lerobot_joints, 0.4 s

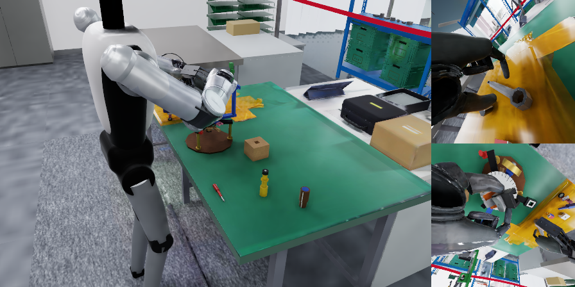R joints -54 -4 61 -69 15 39 2, 373 48 198, -32 31 -90, 66 75 2, 28, tips 70 133 65, 40 134 143, 26 99 68, 2 107 72, -20 113 68. L joints -43 28 -48 -51 -54 -16 -8, 502 341 52, 9 14 -99, -84 54 0, 40, tips 54 -121 96, 5 -136 149, -8 -97 68, -29 -99 69, -49 -97 67. Camera -161 -1176 768, 38 77 -51, 90 -44 0
{"right_j1.pos": -54.0, "right_j2.pos": -4.2, "right_j3.pos": 60.9, "right_j4.pos": -69.5, "right_j5.pos": 15.0, "right_j6.pos": 39.2, "right_j7.pos": 1.5, "right_grip.pos": 27, "right_thumb_x.pos": 69.8, "right_thumb_y.pos": 132.7, "right_thumb_z.pos": 65.4, "right_index_x.pos": 40.4, "right_index_y.pos": 133.8, "right_index_z.pos": 143.4, "right_middle_x.pos": 25.9, "right_middle_y.pos": 99.5, "right_middle_z.pos": 68.3, "right_ring_x.pos": 1.6, "right_ring_y.pos": 106.8, "right_ring_z.pos": 71.6, "right_little_x.pos": -20.5, "right_little_y.pos": 113.1, "right_little_z.pos": 67.7, "left_j1.pos": -43.3, "left_j2.pos": 28.4, "left_j3.pos": -48.5, "left_j4.pos": -50.8, "left_j5.pos": -54.0, "left_j6.pos": -15.9, "left_j7.pos": -8.2, "left_grip.pos": 42, "left_thumb_x.pos": 53.6, "left_thumb_y.pos": -121.3, "left_thumb_z.pos": 95.9, "left_index_x.pos": 5.1, "left_index_y.pos": -136.4, "left_index_z.pos": 149.4, "left_middle_x.pos": -8.4, "left_middle_y.pos": -96.6, "left_middle_z.pos": 67.7, "left_ring_x.pos": -29.4, "left_ring_y.pos": -99.3, "left_ring_z.pos": 69.3, "left_little_x.pos": -49.2, "left_little_y.pos": -97.3, "left_little_z.pos": 67.4}

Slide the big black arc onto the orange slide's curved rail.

{"right_j1.pos": -55.4, "right_j2.pos": -4.6, "right_j3.pos": 63.4, "right_j4.pos": -73.0, "right_j5.pos": 18.6, "right_j6.pos": 39.9, "right_j7.pos": 5.9, "right_grip.pos": 0, "right_thumb_x.pos": 69.9, "right_thumb_y.pos": 132.6, "right_thumb_z.pos": 65.5, "right_index_x.pos": 40.4, "right_index_y.pos": 133.6, "right_index_z.pos": 143.3, "right_middle_x.pos": 25.9, "right_middle_y.pos": 99.4, "right_middle_z.pos": 68.5, "right_ring_x.pos": 1.6, "right_ring_y.pos": 106.9, "right_ring_z.pos": 71.4, "right_little_x.pos": -20.5, "right_little_y.pos": 113.1, "right_little_z.pos": 67.7, "left_j1.pos": -43.3, "left_j2.pos": 28.4, "left_j3.pos": -48.5, "left_j4.pos": -50.8, "left_j5.pos": -54.0, "left_j6.pos": -15.9, "left_j7.pos": -8.2, "left_grip.pos": 46, "left_thumb_x.pos": 53.6, "left_thumb_y.pos": -121.3, "left_thumb_z.pos": 95.9, "left_index_x.pos": 5.2, "left_index_y.pos": -136.0, "left_index_z.pos": 149.3, "left_middle_x.pos": -8.4, "left_middle_y.pos": -96.6, "left_middle_z.pos": 67.7, "left_ring_x.pos": -29.4, "left_ring_y.pos": -99.3, "left_ring_z.pos": 69.3, "left_little_x.pos": -49.2, "left_little_y.pos": -97.4, "left_little_z.pos": 67.3}
